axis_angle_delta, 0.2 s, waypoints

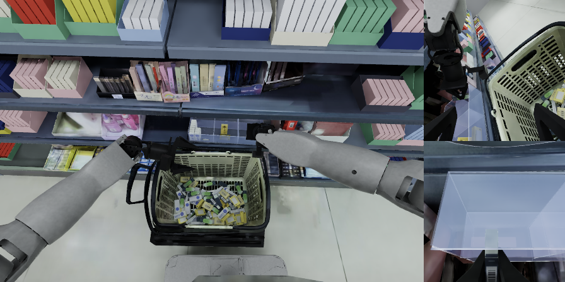R 656 -131 500, 63 -5 -78, 7 100 0, 11. L 472 124 604, -8 -97 -24, -72 22 -66, 75. Base. Camera 160 61 1260, 50 0 -87, 0 -100 0

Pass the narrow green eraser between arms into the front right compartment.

right position: 0.2 0.0 -1.2; rotation: 0.13 0.98 0.12 1.3; gripper: 0.0
left position: 0.0 0.1 -0.1; rotation: -0.93 -0.30 -0.22 0.4; gripper: 7.6
base: 0.0 0.0 -0.1
